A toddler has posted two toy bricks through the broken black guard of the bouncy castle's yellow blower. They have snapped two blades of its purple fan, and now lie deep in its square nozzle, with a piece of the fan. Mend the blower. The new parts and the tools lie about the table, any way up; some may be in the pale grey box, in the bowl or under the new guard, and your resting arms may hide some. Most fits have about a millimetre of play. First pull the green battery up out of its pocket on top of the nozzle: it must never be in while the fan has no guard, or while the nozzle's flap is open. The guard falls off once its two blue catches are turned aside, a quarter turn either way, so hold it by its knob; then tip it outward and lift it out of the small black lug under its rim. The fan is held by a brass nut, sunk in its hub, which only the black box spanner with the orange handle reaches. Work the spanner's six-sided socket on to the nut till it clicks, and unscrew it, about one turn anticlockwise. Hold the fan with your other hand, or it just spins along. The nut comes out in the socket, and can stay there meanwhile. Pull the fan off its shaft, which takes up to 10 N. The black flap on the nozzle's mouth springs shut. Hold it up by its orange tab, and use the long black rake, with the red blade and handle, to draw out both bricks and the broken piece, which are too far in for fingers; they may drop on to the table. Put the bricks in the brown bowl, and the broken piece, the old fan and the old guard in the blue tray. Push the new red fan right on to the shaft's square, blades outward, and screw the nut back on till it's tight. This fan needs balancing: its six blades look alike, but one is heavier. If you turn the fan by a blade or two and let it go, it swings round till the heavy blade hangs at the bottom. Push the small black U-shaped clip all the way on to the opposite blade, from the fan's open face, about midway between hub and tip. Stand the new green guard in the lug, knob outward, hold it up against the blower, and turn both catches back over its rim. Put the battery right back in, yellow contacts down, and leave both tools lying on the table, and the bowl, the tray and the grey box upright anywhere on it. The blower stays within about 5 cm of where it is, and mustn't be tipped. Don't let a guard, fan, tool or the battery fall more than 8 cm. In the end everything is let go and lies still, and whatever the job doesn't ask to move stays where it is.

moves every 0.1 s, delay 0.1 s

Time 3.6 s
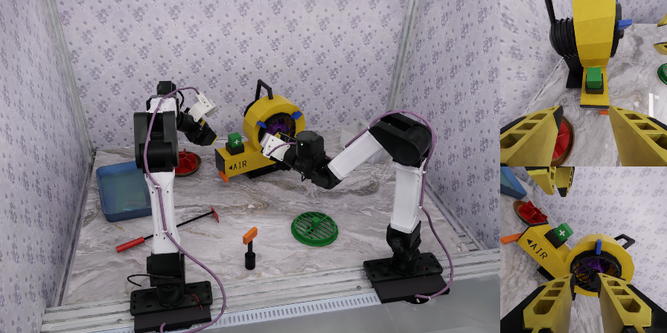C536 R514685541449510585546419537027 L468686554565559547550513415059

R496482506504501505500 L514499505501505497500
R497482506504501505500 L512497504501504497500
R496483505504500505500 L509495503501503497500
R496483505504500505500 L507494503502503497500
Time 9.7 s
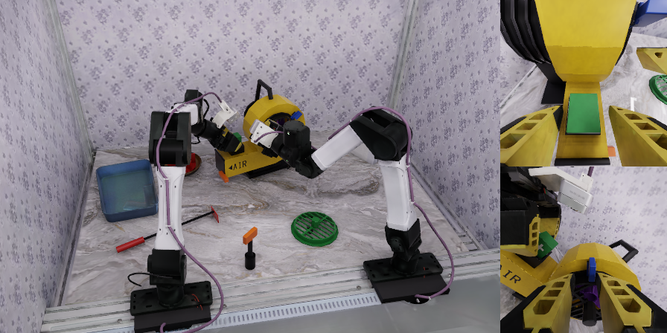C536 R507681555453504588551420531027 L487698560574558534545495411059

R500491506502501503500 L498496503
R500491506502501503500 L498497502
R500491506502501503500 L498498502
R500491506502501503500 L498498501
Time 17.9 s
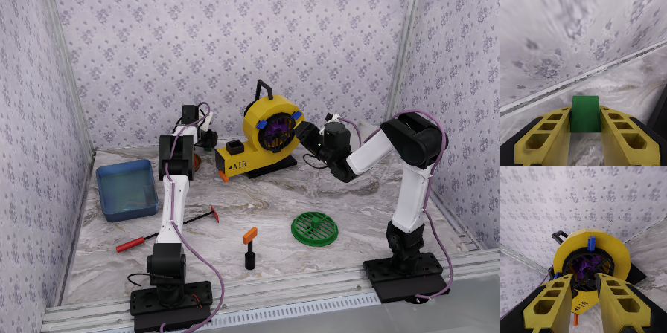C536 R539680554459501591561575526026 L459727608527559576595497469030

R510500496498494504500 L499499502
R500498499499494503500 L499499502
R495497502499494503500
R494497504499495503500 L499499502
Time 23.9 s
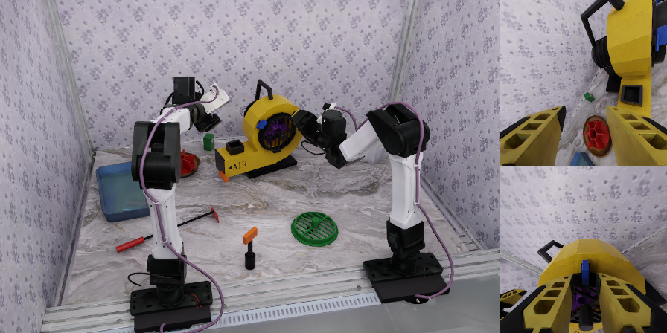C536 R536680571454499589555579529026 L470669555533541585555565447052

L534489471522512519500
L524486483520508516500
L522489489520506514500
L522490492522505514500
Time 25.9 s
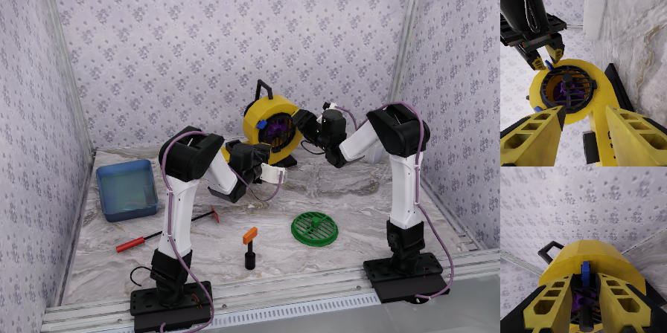C536 R536679572455499589555579528026 L513699542547517587493598484052

L510477513509500499500
L509480512508500499500
L509482512507500500500
L509482512507499500500
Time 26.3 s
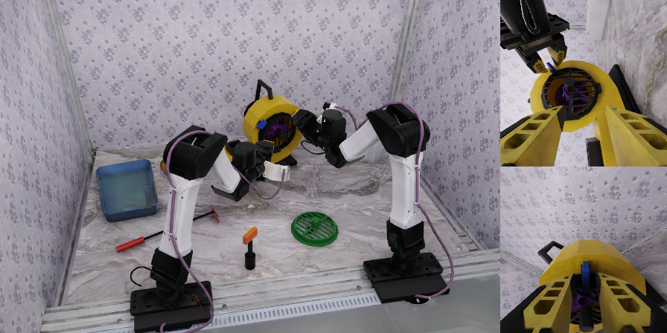C536 R536679572455499589555579528026 L515699545547514587494599487052

L508481510507499500500
L506482508506500500500
L504482506506500500500
L503482506506500500500
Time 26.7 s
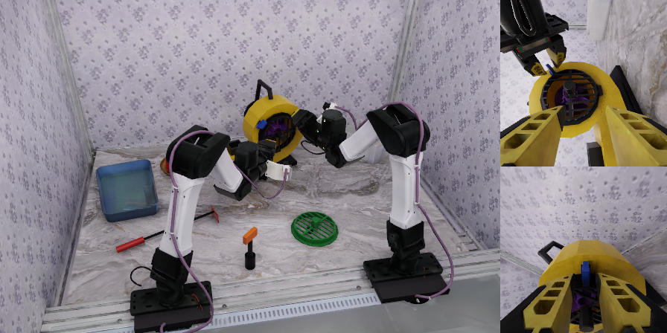C536 R536679572455499589555579528026 L516699546547514587493599488052

L503482506505500499500
L503482506505500499500
L503482506505499499500
L503482506505499499500
L503482506505500499500
L503482506505500499500
L503482506505500499500
L503482506505500499500
L503482506505500499500
L503482506505500499500
L502485504505500500500
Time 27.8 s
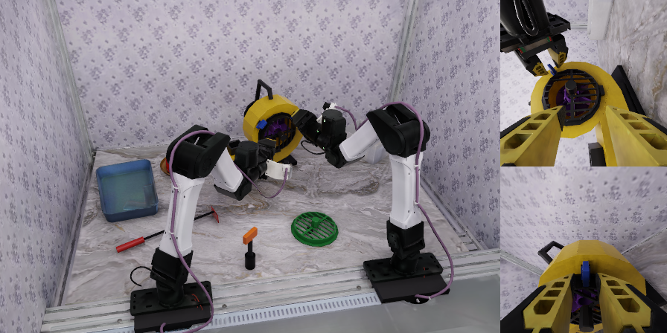C536 R536679572455499589555579528026 L517697547547512587494599490052

L501490502503500500500
L500495501
L500496500
L500496500
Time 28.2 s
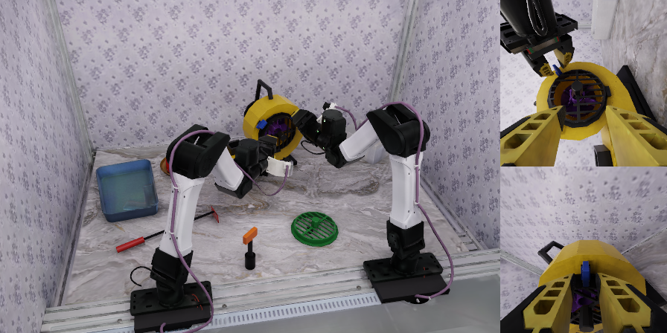C536 R536679572455499589555579528026 L517695547547510588494600492052

L500496500
L500496500
L500496501
L500496501
L500496500
L500497500
L499497500
L500497500
L504495510502499499500
L508493519503499497500
L511494525503499497500
L509499523502499497500
L506502515
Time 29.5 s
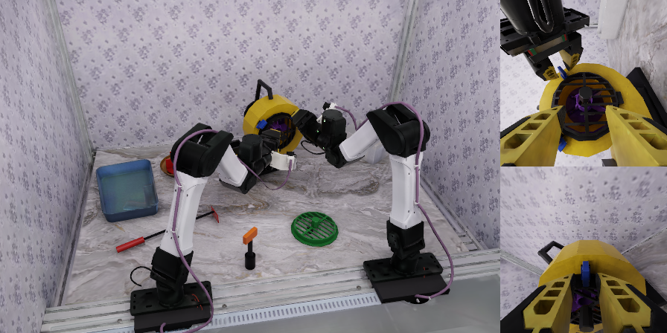C536 R536679572455499589555579528026 L520692553547505588496600496052

L504503513
L504502511500499498500
L504503512
L502506509
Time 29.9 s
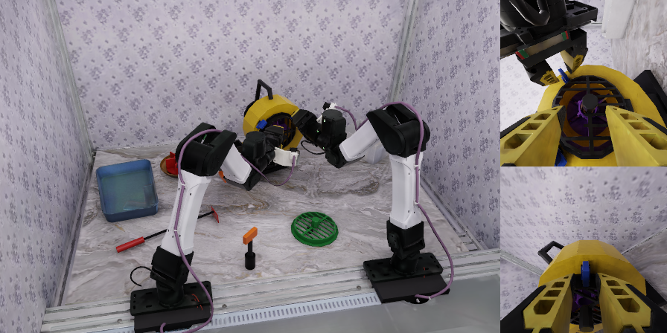C536 R536679572455499589555579528026 L523691557548502588498600499052

L501507508
L501506508
L502507509499499499500
L502508510
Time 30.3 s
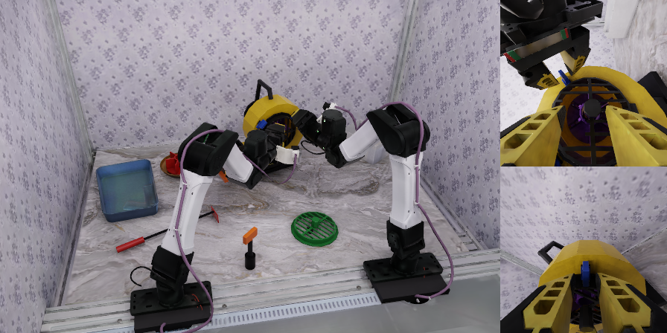C536 R536679572455499589555579528026 L524690559548500588499600501052

L500509508
L499508505
L498506503
L497506503
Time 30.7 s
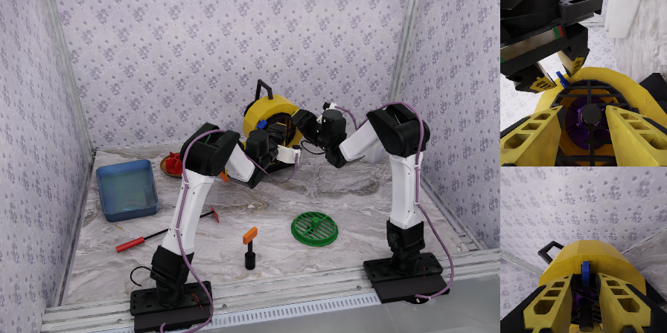C536 R536679572455499589555579528026 L525691561548500588499600501052

L497506503
L497506503
L497506503
L497506503
L497507503
L497507502
L497506502
L498504502
L498504501
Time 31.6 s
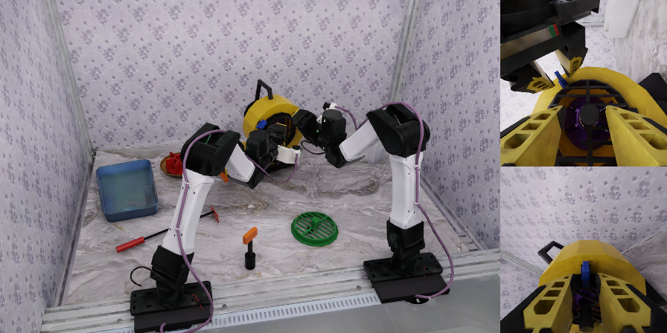C536 R536679572455499589555579528026 L525692561547500588499600500052

L498504501
L497504501
L497504501
L498504501
L497504501
L498504501
L498504501
L497504501
L497504501
L497504501
L498504501
L497504501
L498504501
R500500500500500500473 L498504501498499499460
R500500500500500500473 L498504501498499499460
R500500500500500500491 L498504501498499500468
R500500500500500500493 L498500501499500499479
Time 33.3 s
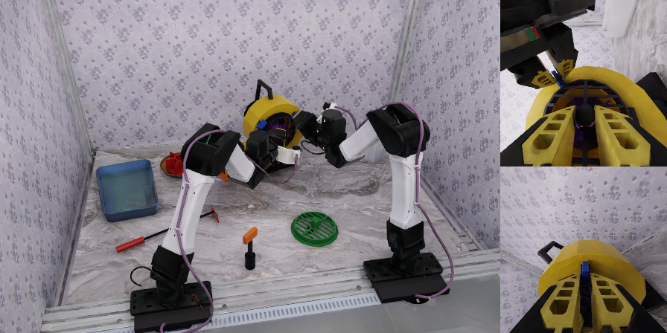C536 R536679572455499589555579528008 L525693561547501588498600499022

R500500500500500500493 L498500501499500499479
R500500500500500500493 L498500500499500499479
R500500500507500486493
R500500500514501471493
R500500500520501459493
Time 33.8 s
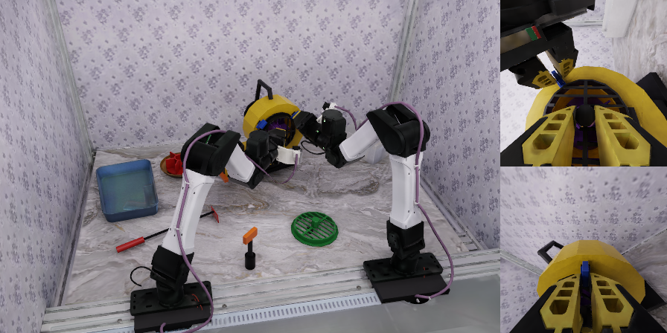C536 R536679572455499589561573531008 L525693561547501588499600499022

R500500500523501452493
R501500500525501449493
R500500500526501447493
R500500500526501446493
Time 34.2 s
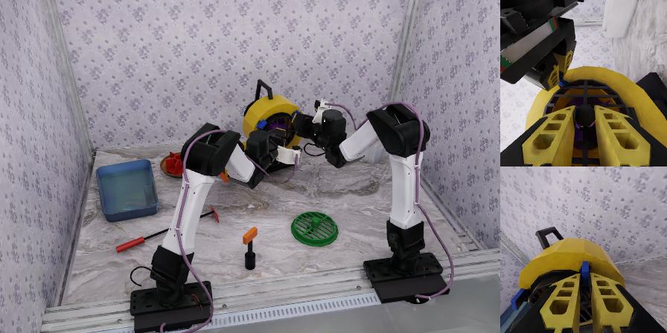C536 R536679572455499589584532543008 L525693561547501588499600499022

R500500500526502446493
R500500500526502446493
R501500500526502446493
R502500500526502446493
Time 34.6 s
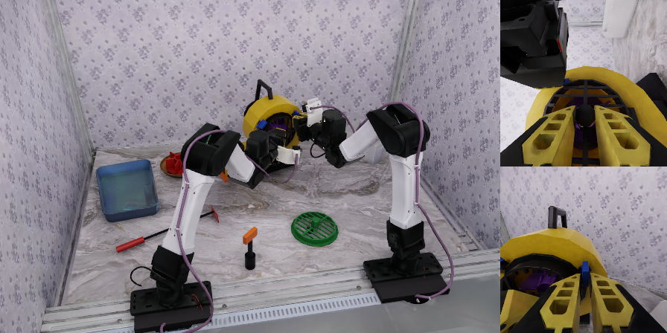C536 R536679571454499589587477544008 L525693561547501588499600499022

R502500500527502446493
R501500500519502461493
R501500500512501475493
R501500500507501486520
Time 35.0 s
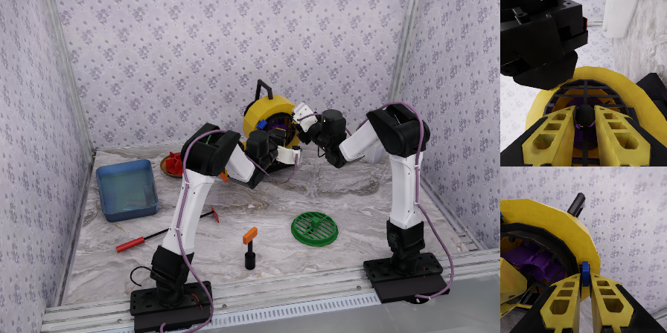C536 R535679571454500589569437535008 L525693561547501588499600499022

R502500500504501492520
R501500500503501495515
R500501500501500497500
hold
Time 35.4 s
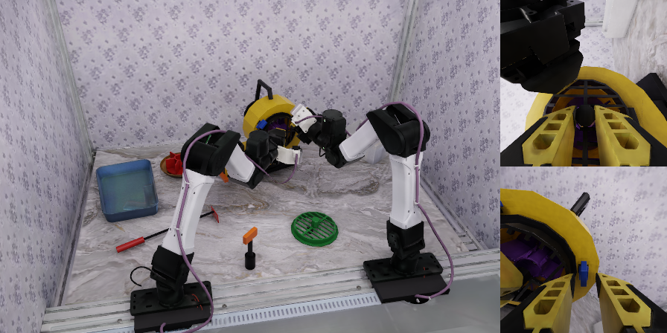C536 R536679572455499589567433533026 L525693561547501588499600499022

hold
hold
hold
hold
hold
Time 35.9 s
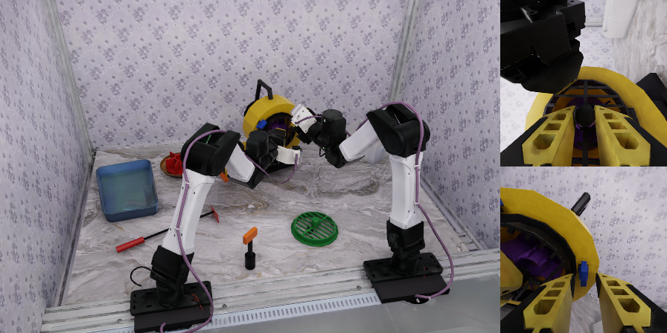C536 R536679572455499589566432532026 L525693561547501588499600499022

R507502486
R514502473499500499500
R518502466
R526492470495502496500
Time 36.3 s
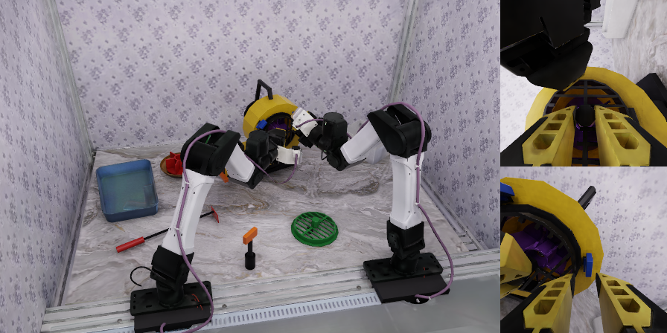C536 R539684567455504589564431535026 L525693561548501588499600499022

R531482480491503492500
R534486489484504488500
R536497497479505485500
R532507502475505483508 L500501499502499501490
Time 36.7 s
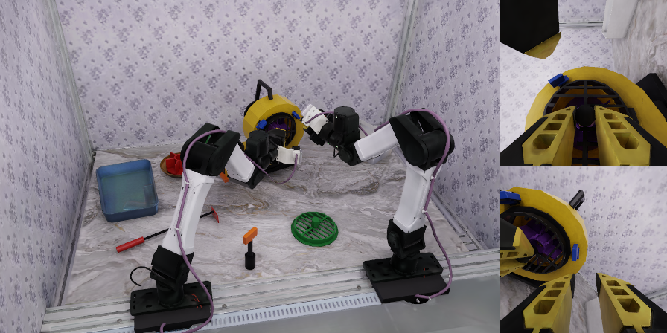C536 R547675564460513591560429537026 L525693561548501588499600499022

R530512501473504482508 L501502498504499502490
R531513497472503482508 L501502497506499503490
R533509495472503483500 L503503497508499504490
R533507493472503483506 L504504496510499505490
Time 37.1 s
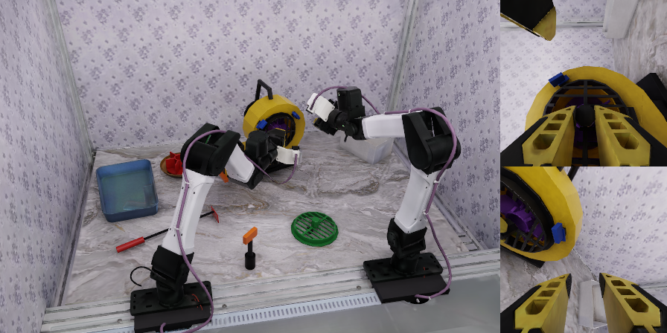C536 R556674568470539587551429549037 L525693561548501588500600499022

R532509492472503483500 L504505495512499506490
R532518492470504483506 L505505494513499507490
R532526491469504483505 L505505494514499508490
R527526489475504486500 L505505494513498508490
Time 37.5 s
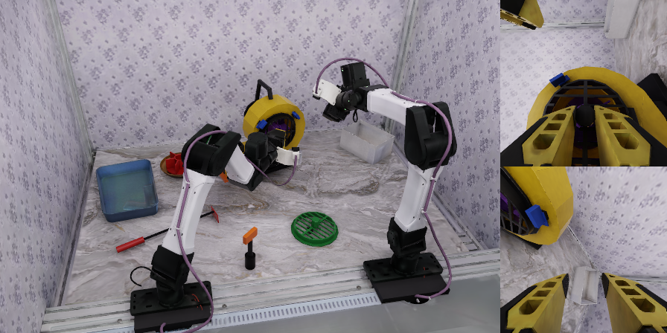C536 R563671571480559578543434561045 L525693560548498588500600502022

R520522486482503490500 L506506494514498508490
R513518485488502494500 L506506493515498509490
R510512489492501496500 L507506493515498510490
R508506493496501498500 L510507493515499511490
